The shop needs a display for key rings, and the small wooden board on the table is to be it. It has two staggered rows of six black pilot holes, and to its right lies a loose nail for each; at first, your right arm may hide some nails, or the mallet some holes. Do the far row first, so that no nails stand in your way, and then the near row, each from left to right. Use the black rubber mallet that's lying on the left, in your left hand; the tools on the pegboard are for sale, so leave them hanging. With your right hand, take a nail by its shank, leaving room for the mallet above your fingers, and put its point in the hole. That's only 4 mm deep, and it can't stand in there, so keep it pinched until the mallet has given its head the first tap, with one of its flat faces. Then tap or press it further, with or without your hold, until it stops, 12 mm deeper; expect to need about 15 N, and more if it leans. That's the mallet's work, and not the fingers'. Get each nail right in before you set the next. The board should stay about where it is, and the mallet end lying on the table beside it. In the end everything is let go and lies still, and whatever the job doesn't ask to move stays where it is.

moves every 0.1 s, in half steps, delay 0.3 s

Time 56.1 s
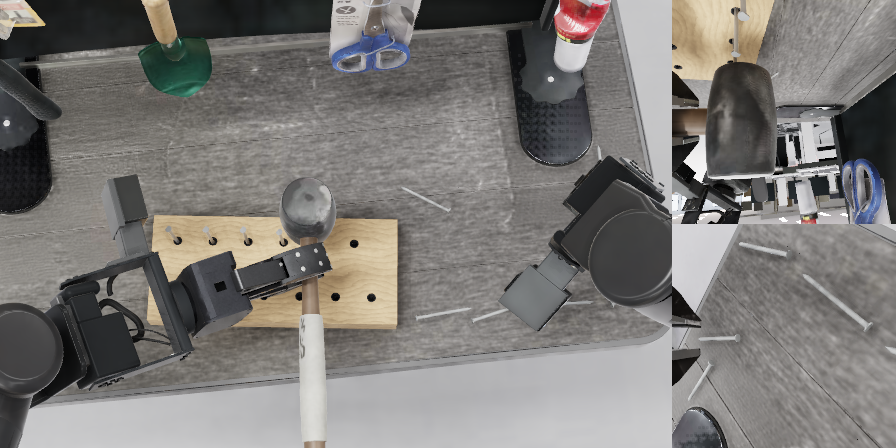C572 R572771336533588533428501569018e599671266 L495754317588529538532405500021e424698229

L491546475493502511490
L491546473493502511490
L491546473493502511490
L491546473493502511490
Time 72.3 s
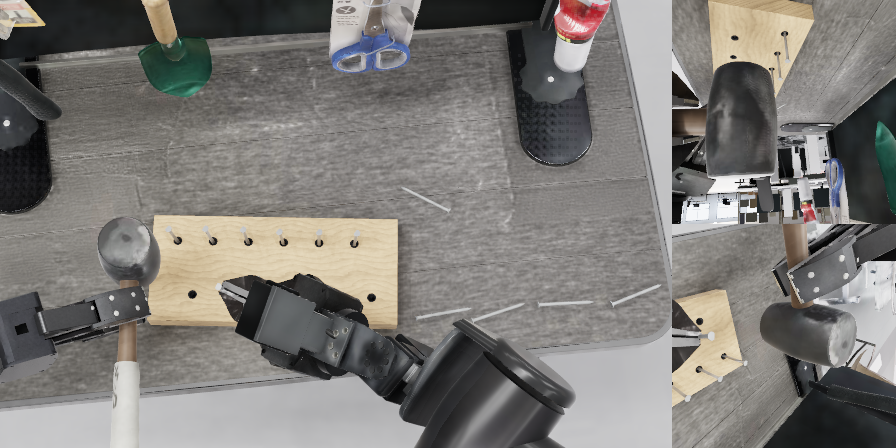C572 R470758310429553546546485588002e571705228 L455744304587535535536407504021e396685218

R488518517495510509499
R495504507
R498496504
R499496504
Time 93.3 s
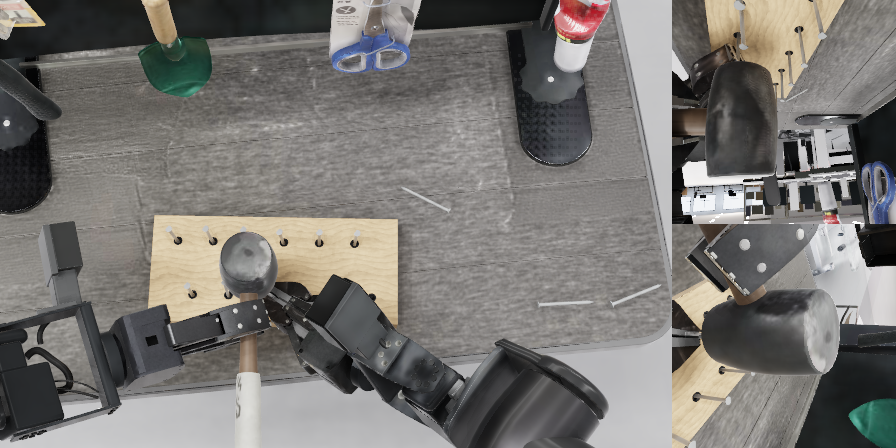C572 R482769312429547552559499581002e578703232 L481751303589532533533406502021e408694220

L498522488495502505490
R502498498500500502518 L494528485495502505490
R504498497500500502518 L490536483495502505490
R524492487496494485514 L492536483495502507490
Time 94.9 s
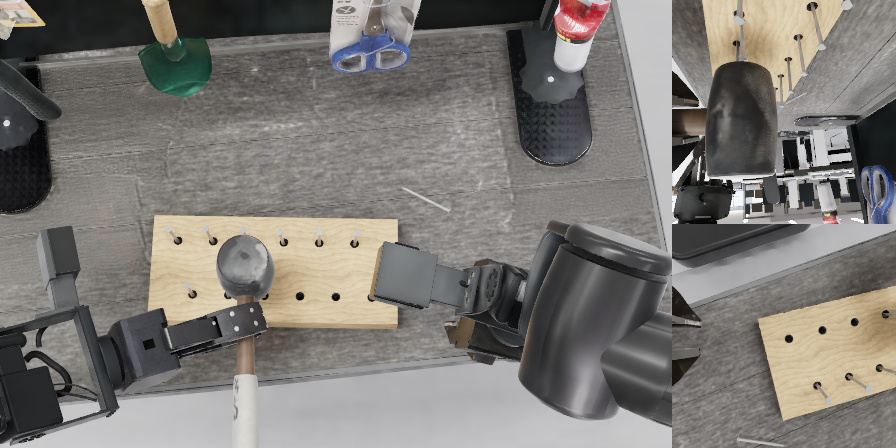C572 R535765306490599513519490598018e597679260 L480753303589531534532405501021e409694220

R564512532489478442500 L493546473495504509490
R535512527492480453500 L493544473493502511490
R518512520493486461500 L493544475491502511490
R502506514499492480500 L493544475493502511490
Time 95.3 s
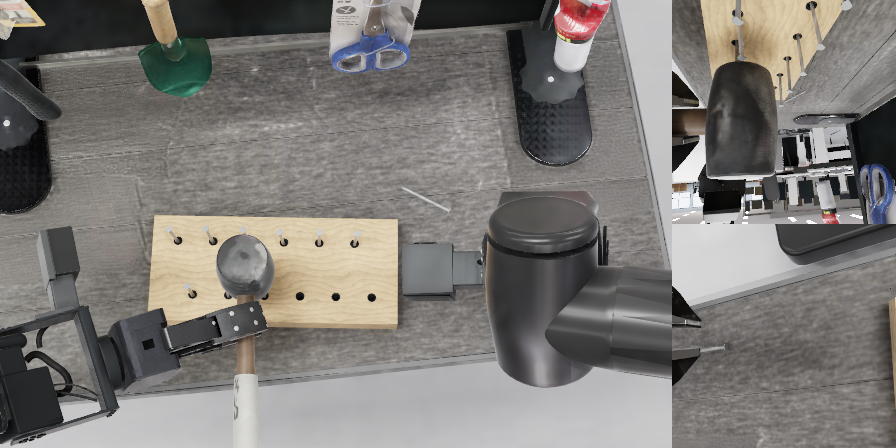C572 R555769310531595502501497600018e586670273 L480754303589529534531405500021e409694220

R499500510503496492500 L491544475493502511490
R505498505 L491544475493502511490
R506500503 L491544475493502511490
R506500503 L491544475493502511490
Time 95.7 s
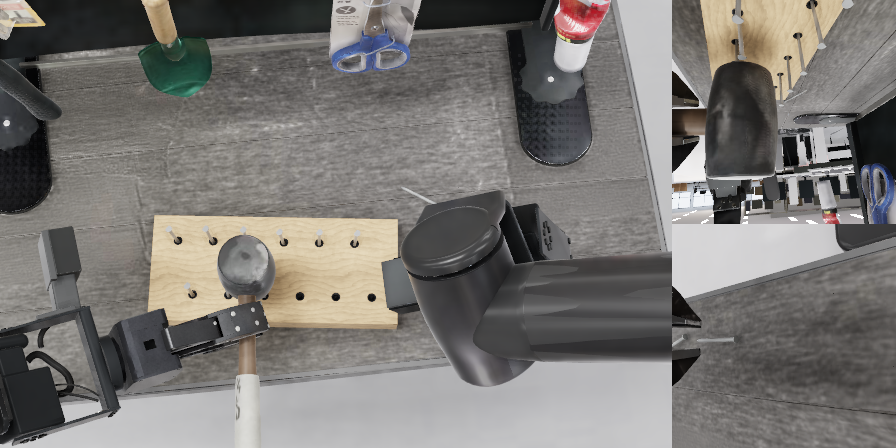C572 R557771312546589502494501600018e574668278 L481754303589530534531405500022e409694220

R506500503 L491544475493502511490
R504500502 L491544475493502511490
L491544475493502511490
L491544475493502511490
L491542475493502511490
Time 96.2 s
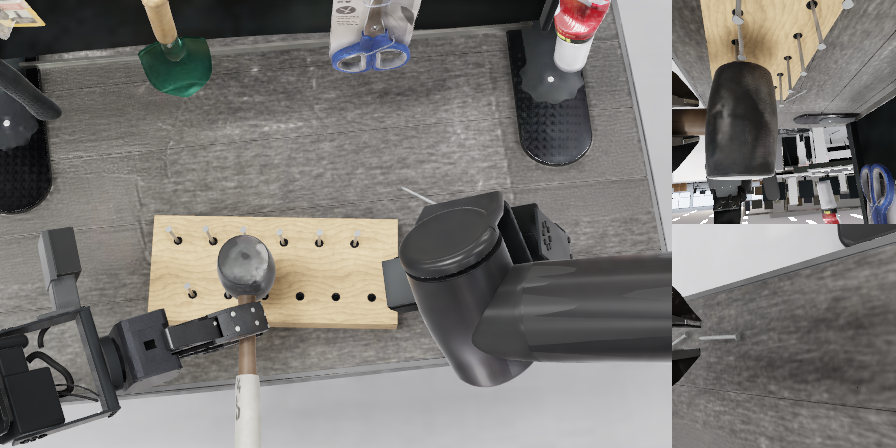C572 R557770312547588503494500600018e574668278 L481754303589530534531405500022e409694220

L491542475493502511490
R502514498 L494526481493502511490
R502528498500498500500 L499510490493502511490
R501532494 L501498496493502507490
R499530496 L501486504496502503490
R499522496 L501478504
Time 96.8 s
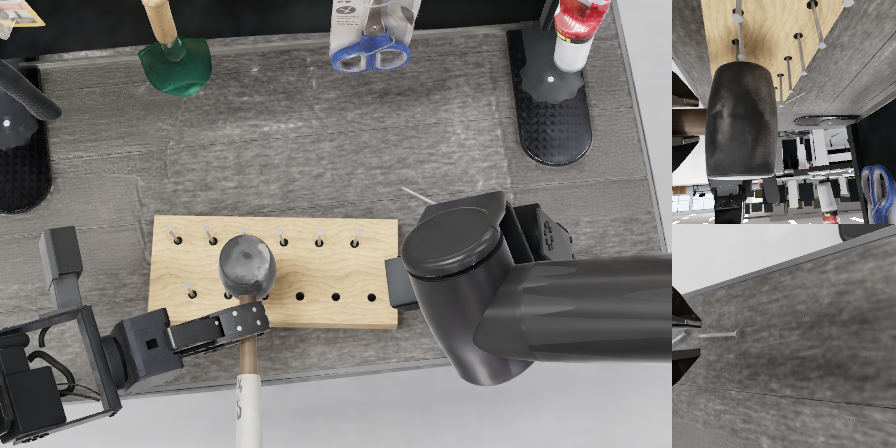C572 R558773313547588503494499600018e573670278 L481753303588533533534406502022e409694220

R497518494 L501470504
R497510494 L500482502
R497504496
R496502498
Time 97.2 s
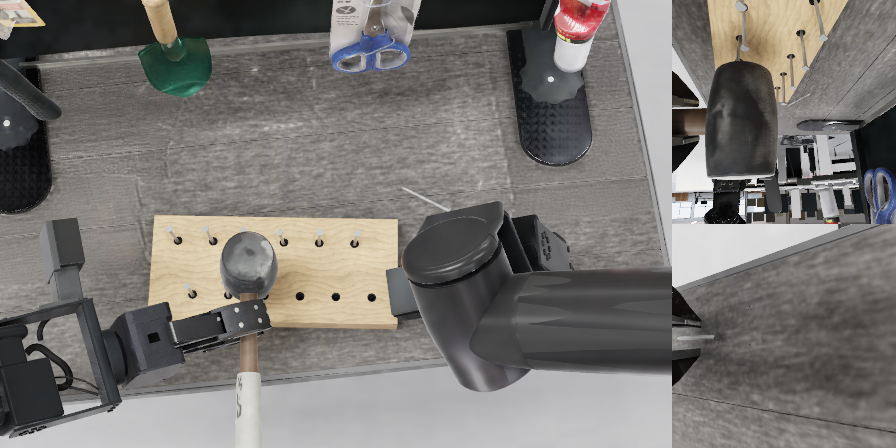C572 R558777312547588503494500600018e572672276 L481750303588535532536407504021e408694220

R496502498
R496502498
R496502498
R496502498
R496502498
R496502498
R498502498498498502481 L500496498
R500500500498498502481 L501492496
R502498500500498500489 L501486490
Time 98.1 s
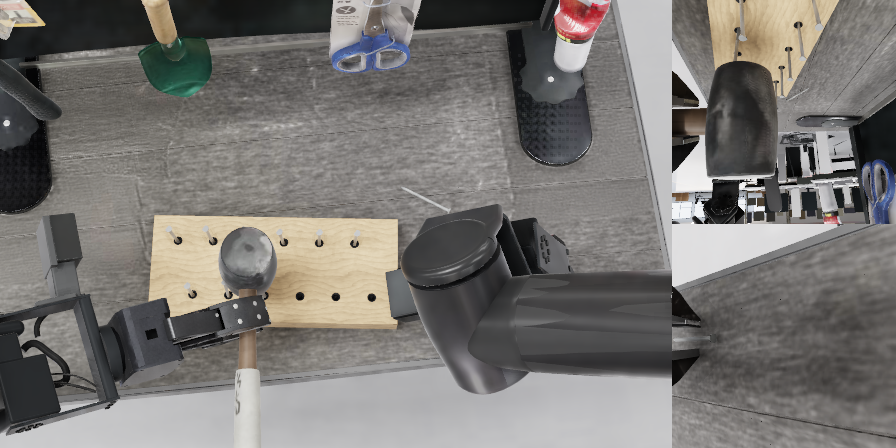C572 R558778312547588503494499600019e571673276 L481749303588535532536407504021e407693219

R506496503 L502482486
R500482500504506515500 L501484480
R496466499508510529500 L501486476
R480450495513518544499 L501488474
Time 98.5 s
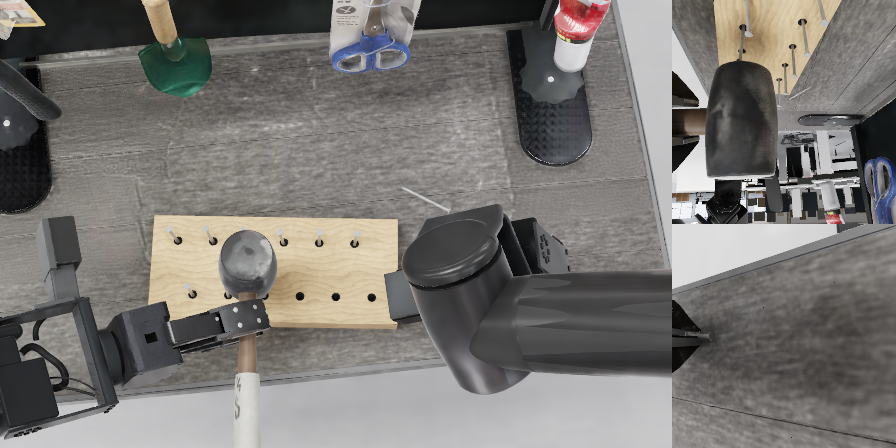C572 R558778311547588503493500600002e575672276 L481747301588535531536407504021e406693217

R463446489514522552499 L501490474
R434450483515524558499 L501492478
R418456479516524561499 L501494480
R395466472514522562499 L502494488
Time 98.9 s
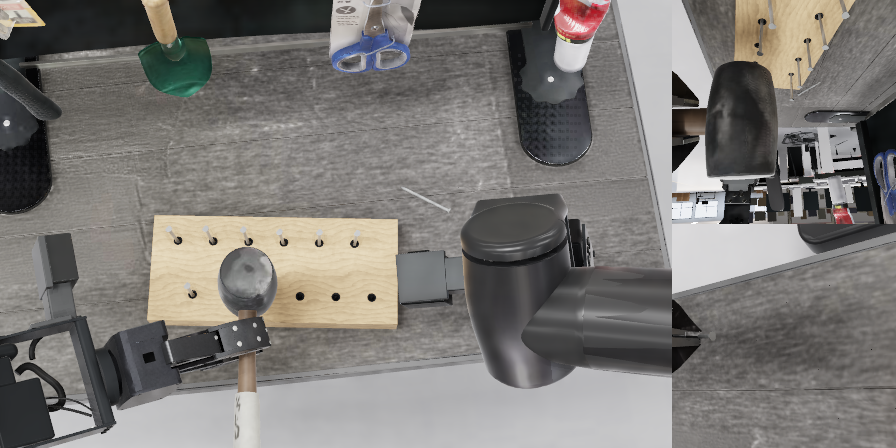C572 R551769312520598508504491600002e589672271 L482745296588535531536407504021e404693213

R387476471512524562499 L501496494
R376488474512524562499 L500496500
R374496476514522562499
R376506478512522562499
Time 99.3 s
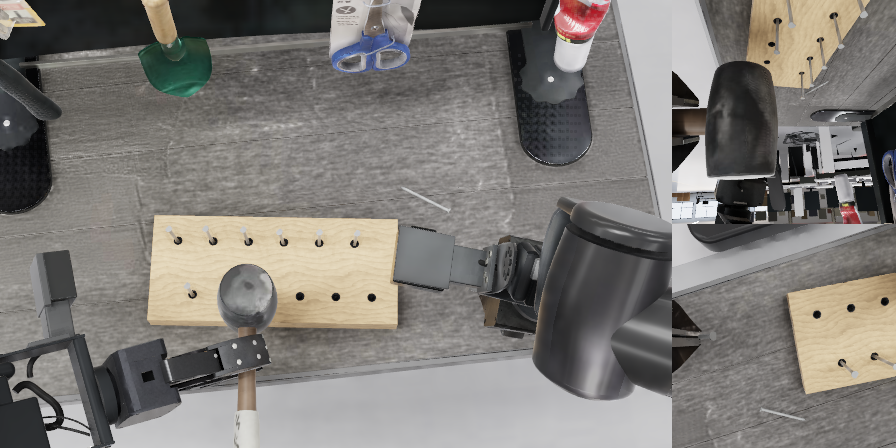C572 R530760310479595522525484595002e600679257 L482745293588535531536407504021e403692210

R381516483511522560499
R402528494511522558499
R417532500511520556499
R449538506509518543499
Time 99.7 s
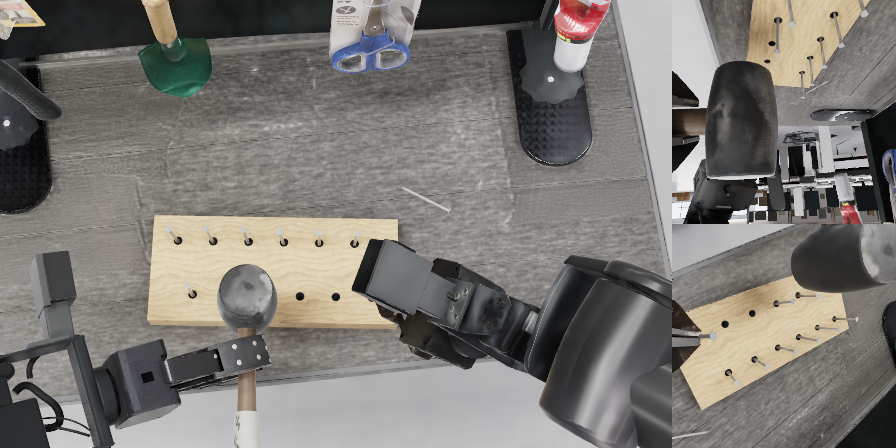C572 R504758309445574539546488588002e598691241 L482744293588535531536407504021e403692210

R465534508506514533499
R485522506502508516499
R496512501
hold
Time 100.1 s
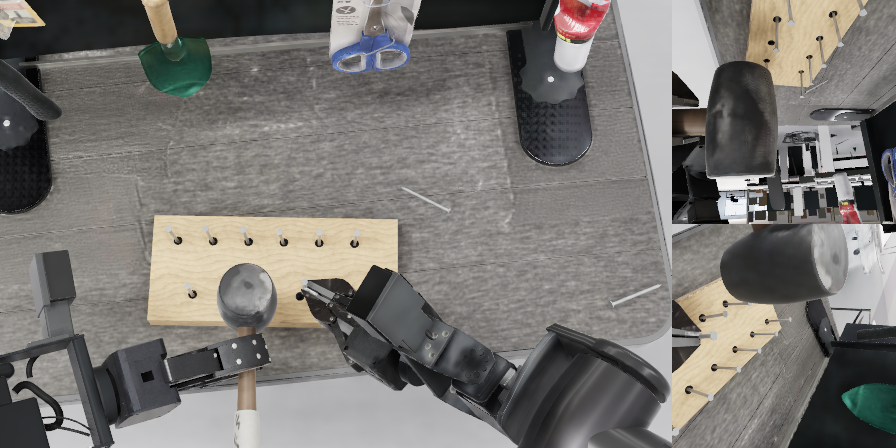C572 R491763311429548552558499581002e591699232 L482744293588535532536407504021e403692210

hold
hold
hold
R499502504 L507502507
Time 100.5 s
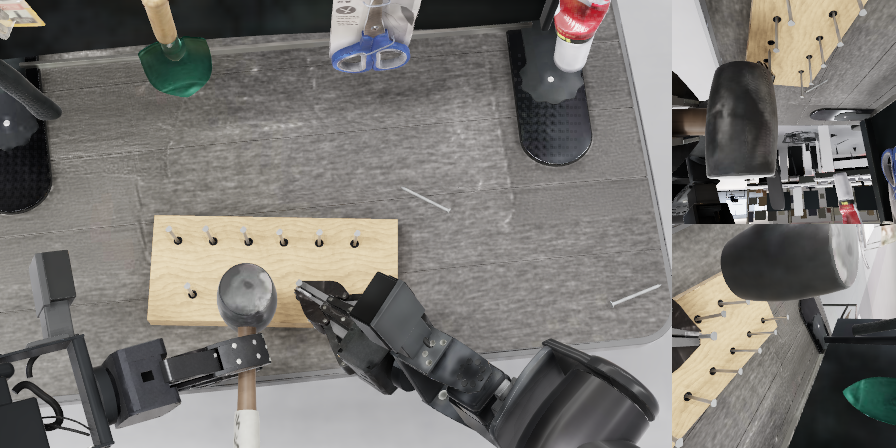C572 R491764311429547552559500581002e588700230 L482744293588535532536407504021e403692210

R498506504 L512502514
R498508504 L528506530
R498510502 L541512542500502500490
R500510500 L543514542
R500512500 L535518539
R500508500 L518524518
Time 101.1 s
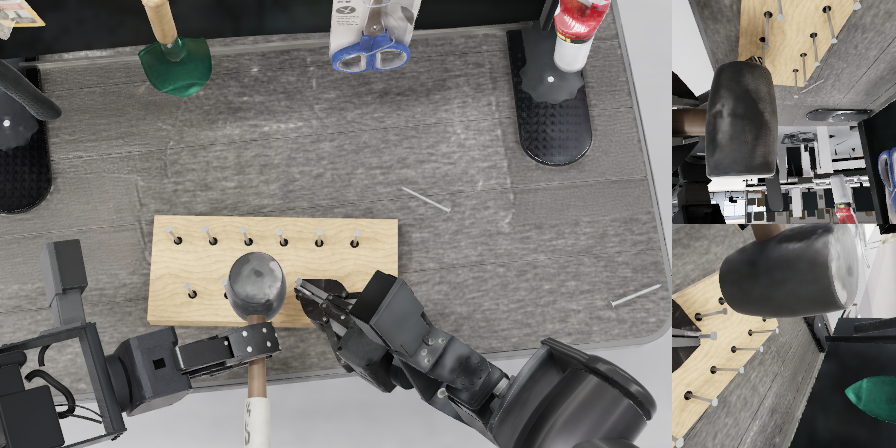C572 R491766312429547552559500580002e587701230 L486746298588535532536407504021e406694214

R500506500 L506528501
R498504500 L497532490
R498504500 L498532488
R498504500 L498532488
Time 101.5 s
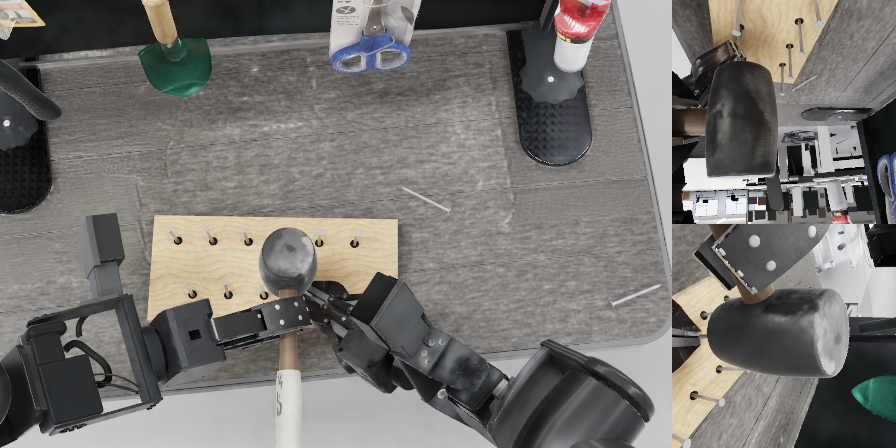C572 R491768312429547552559500580002e586701231 L490750302588534531535406503021e411696220

R498506498 L498534486495504505490
R498504498 L498532486495504505490
L498528486495502507490
L498526486495502507490
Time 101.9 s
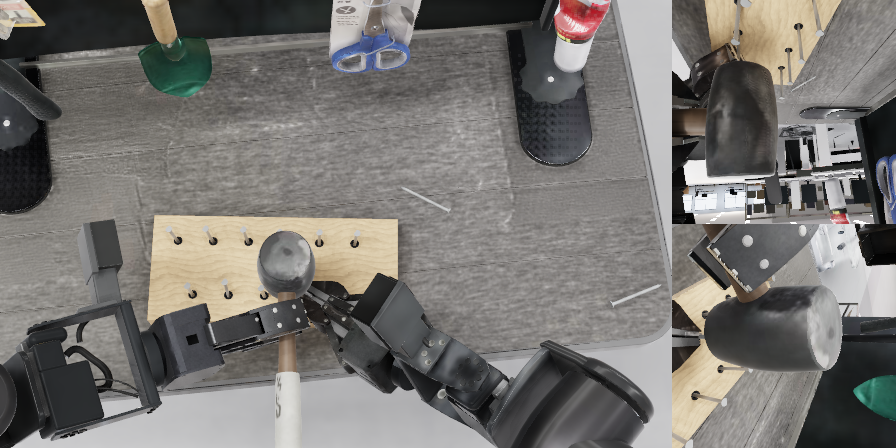C572 R491769312429547552560500580002e585701231 L490751303589532532533406502021e412696220

L498526486497502506490
L496526485497502506490
L498526488495502505490
L498524488495500505490
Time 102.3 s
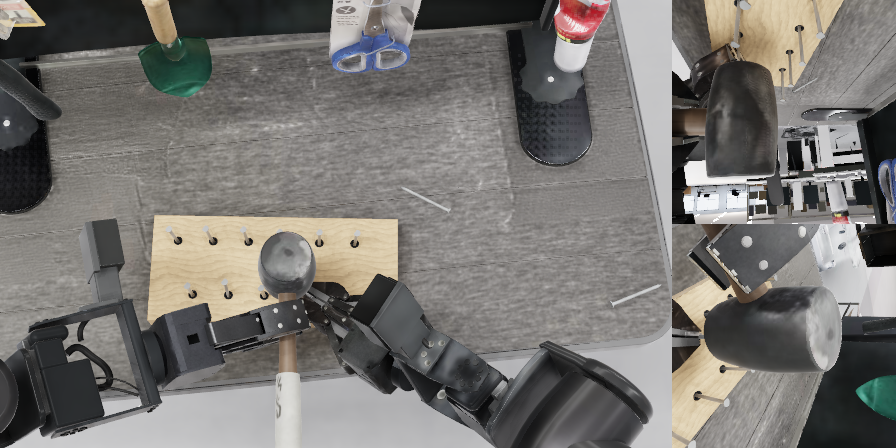C572 R491769312429547552560500580002e585701231 L490751303589532531533406502021e412696221

L498524488495500505490
L496526485495502507490
L496526485495502507490
L496524485497502506490
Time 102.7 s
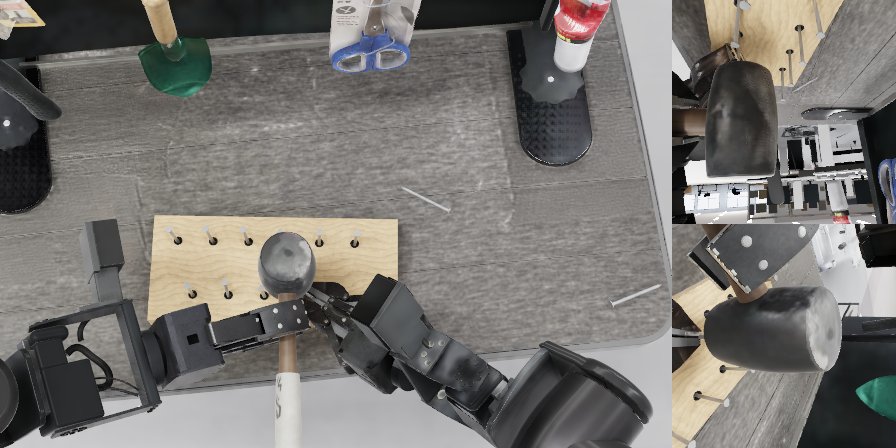C572 R491769312429547552560500580002e585701231 L490751303589532532533406502021e412696221

L496526485497502506490
L496526487495502505490
L496524487495502505490
L496524487495500507490
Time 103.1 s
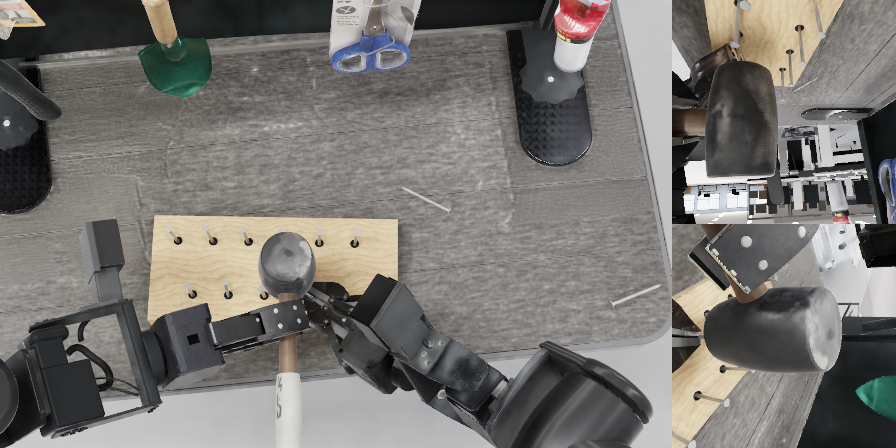C572 R491769312429547552559500580002e585701231 L490751303589532531533406502021e412696221

L498524488495500507490
L496526485497502506490
L496526485497502506490
L496524487495502505490
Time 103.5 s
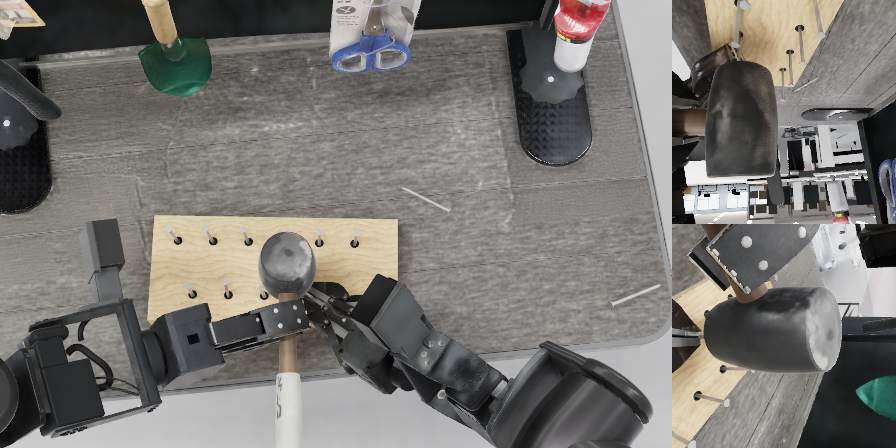C572 R491769312429547552559500580002e585701231 L490751303589532531533406502021e412696221

L496524487495500505490
L496524487495500505490
R502498498500500500518 L494528485497502506490
R504498497500500500518 L492532485497502508490
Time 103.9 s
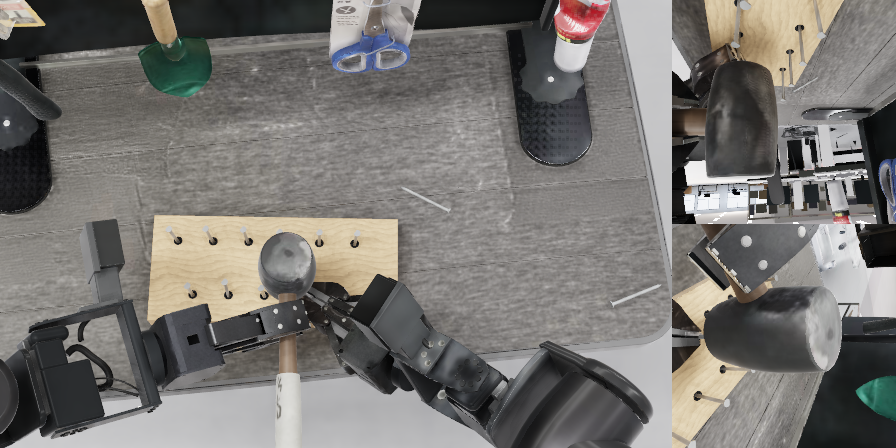C572 R491769312429547552559500580002e585701231 L490751303589532531533406502021e412696221

R521494491498494488514 L492532485495502507490
R544496487495488473500 L492532485495502507490
R571482493497482461500 L494530485495502505490
R589478495498478453500 L494528487495500505490
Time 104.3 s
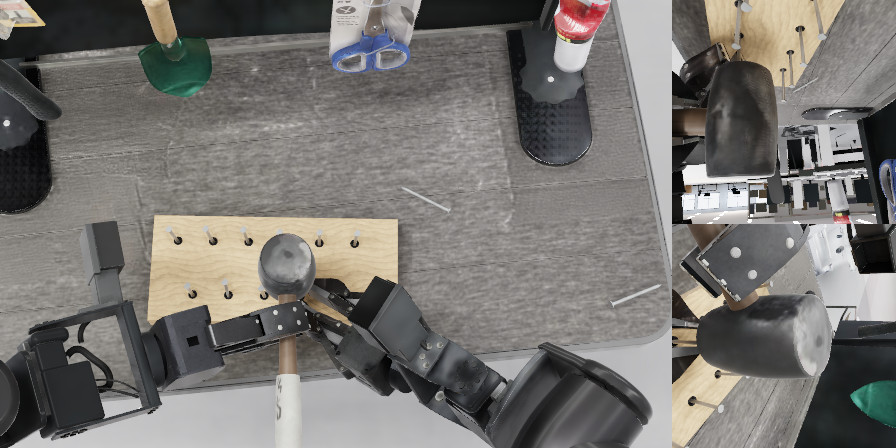C572 R491768310429550550557499582018e588699232 L490752302589532531533406502021e412696221

R617476503499476445500 L496528487497500506490
R634478509497474441500 L496528487497502506490
R649480521497474441500 L496526485495502505490
R656482528499474441500 L498526486495502505490
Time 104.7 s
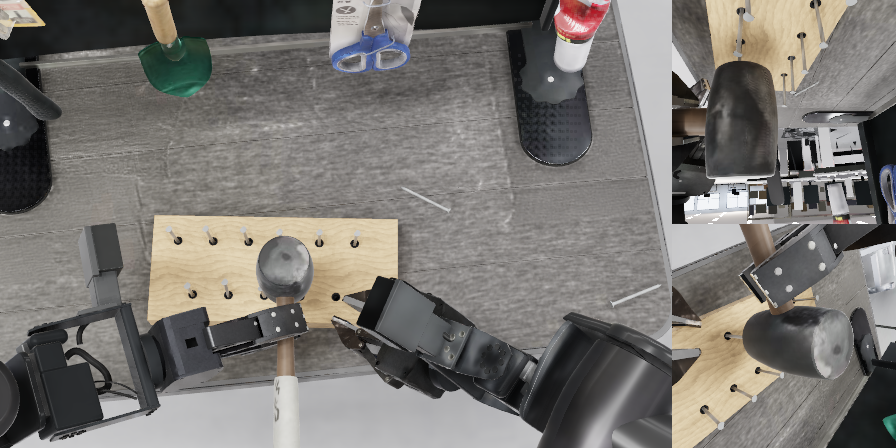C572 R507766305441572536541488591018e600691237 L489753302589532532533406502021e412696221

R657490532499474441500 L498528486495502505490
R655492534497474441500 L496528485495502507490
R649496537497474441500 L496532483495502507490
R642500540500474439500 L494534481495502507490
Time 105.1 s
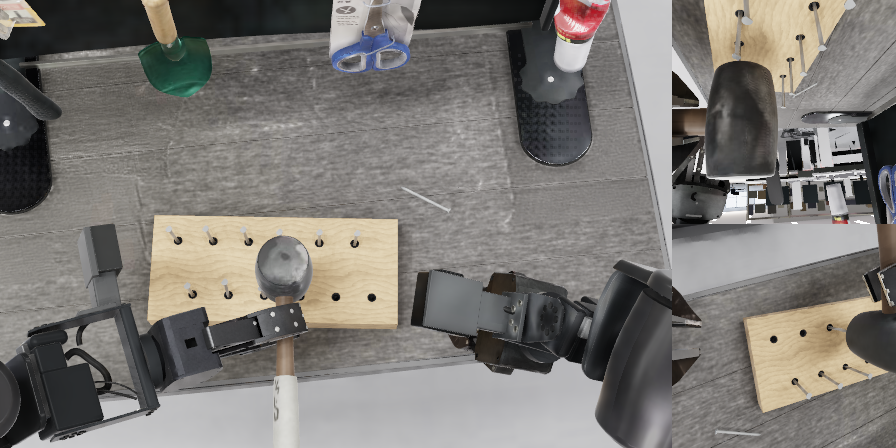C572 R536764306469592522514481597018e610678247 L490753302589531532532405502021e412696221

R626506538498474439500 L494536481495502507490
R610510536497474441500 L493538479495502507490
R576512534499476447500e462498542 L493540477495502507490
R555514527498478449500e453508540 L491542477495502509490
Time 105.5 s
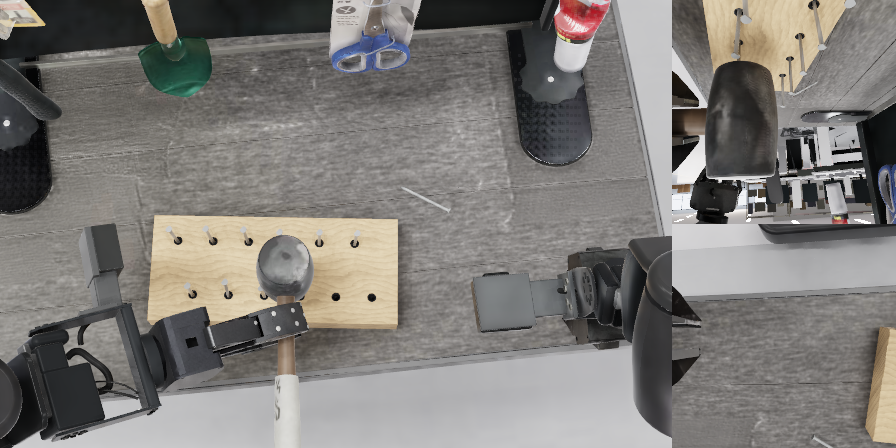C572 R563766310506599515485486598018e611669256 L490753303590531532532405502021e413696221

R526516517497482459500 L491542477495502509490
R512514516498484467500 L491542477493502509490
R502506516502492482500 L491542475493502509490
R500500512503498494500 L493542475493502509490
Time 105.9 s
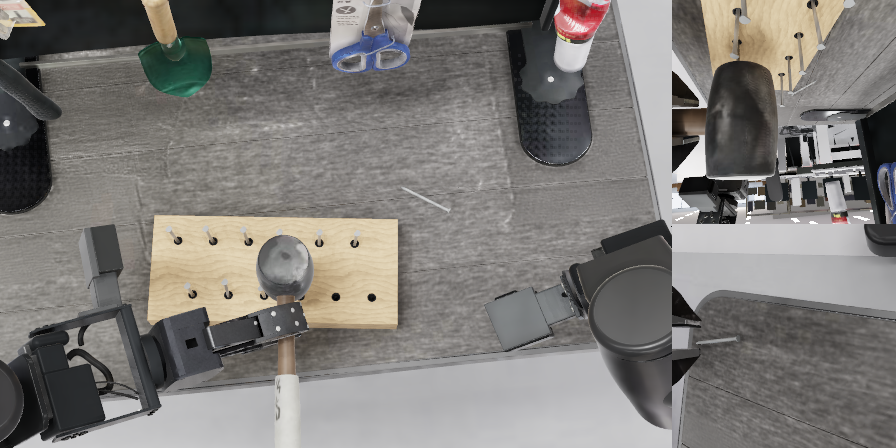C572 R575770313537591515466498594018e604669263 L490753303590530532531405501021e413696221

R503496510 L493542475493502509490
R505496509 L491540475493502509490
R505496509 L491540475493502509490
R505498509 L493542475493502509490
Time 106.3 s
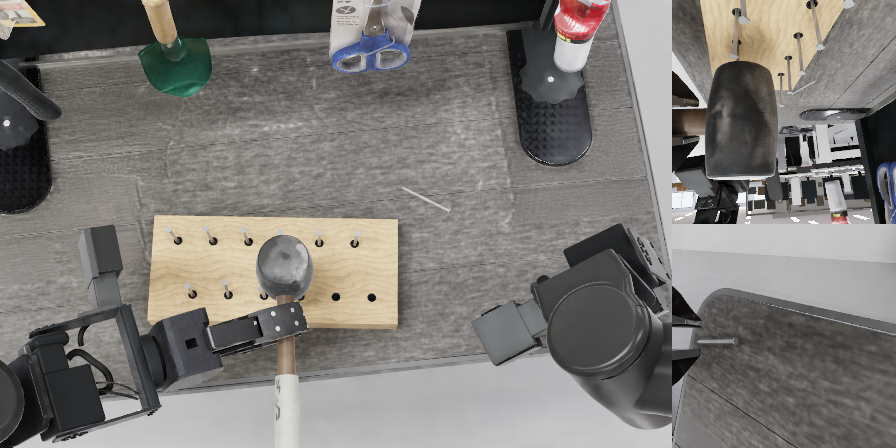C572 R575771314543589517462501592018e599670267 L490754303590530533531405501021e413696221

R505498507 L493542477493502509490
R501498504 L491540475493504509490
L491540475493504511490
L491542475493502511490
L491542477493502511490
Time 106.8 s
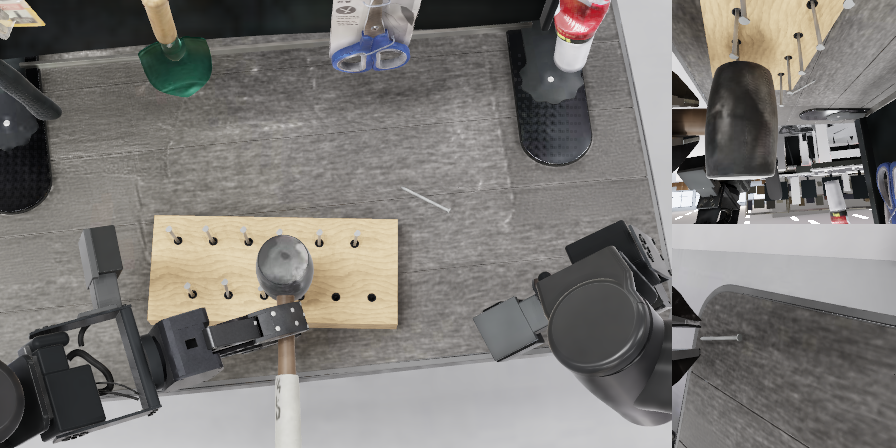C572 R576770315544588517462501593019e599670267 L490754303590529533531405501022e413696221

L491540477493502509490
L491540475493502509490
R500514500 L494526485493502509490
R500528500 L495512493493502509490
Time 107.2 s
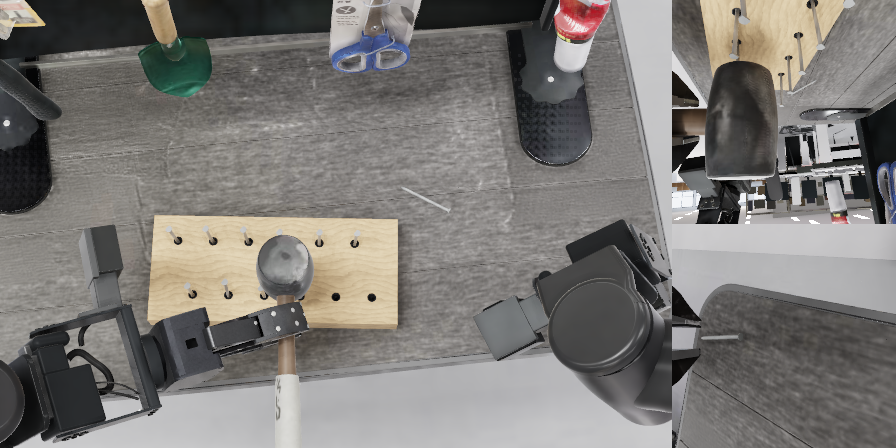C572 R576770315544588517463500593019e599670267 L490754303590530533531405501022e413696221

R499534494 L498498500495504509490
R497532494498498500500 L501486504497502508490
R499524492 L501478504
R499520490 L502470502
R499512492 L500484498
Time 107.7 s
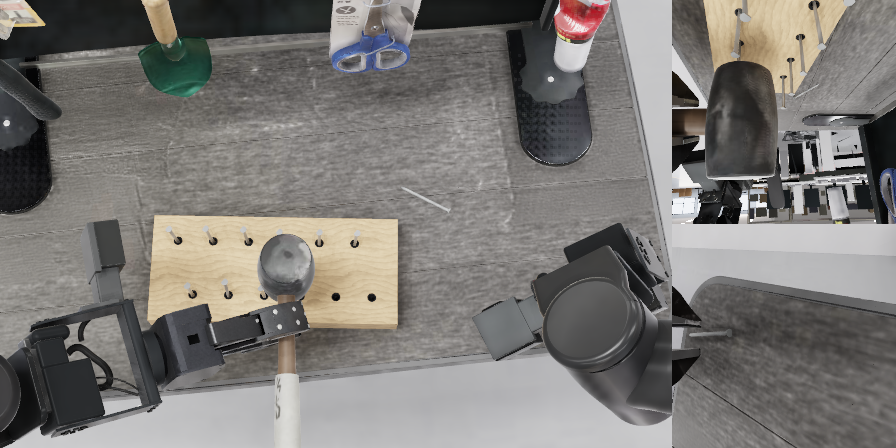C572 R576775316544588518462500593019e597672266 L490753303588535530536407504021e412696221

R499506494 L500496498
R499502496
R499502496
R499502496
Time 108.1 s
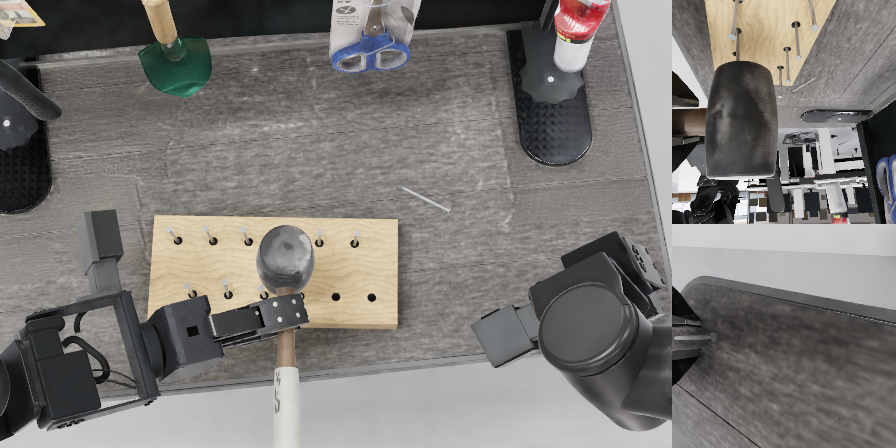C572 R576777315544588518462500593019e596674266 L490749303588535531536407504021e411696221

R499504496
R499502496
hold
hold
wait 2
